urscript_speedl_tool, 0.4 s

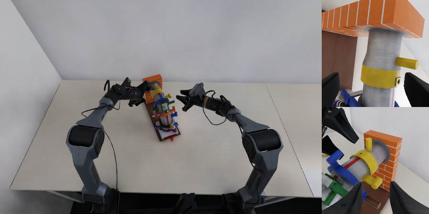R 97 714 569, -78 29 55, 58 0 82, 32. L -72 740 595, 56 66 50, 58 -74 33, 77. Camera 929, 0 82 57, 100 0 0

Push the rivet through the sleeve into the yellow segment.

speedl(in_tool([0.000, 0.000, 0.000, 0.00, 0.00, 0.00]), a=5) # right
rq_move(170) # right
speedl(in_tool([0.080, -0.093, -0.017, 0.20, 0.07, -0.70]), a=5) # left
rq_move(81) # left
